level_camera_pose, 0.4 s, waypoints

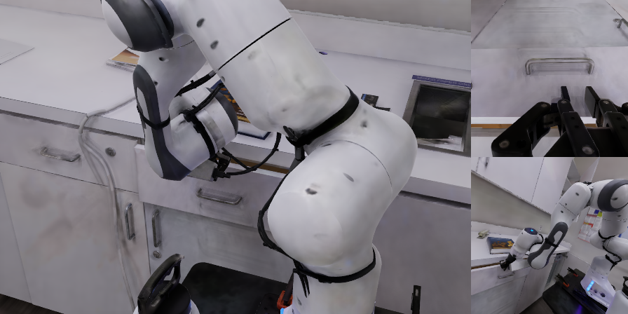R -60 803 1179, 16 91 39, -93 0 37, 27. Camera 736, 0 54 84, 100 0 0
R485701545516591539407500537027

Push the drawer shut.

R486703553516589542406501535027
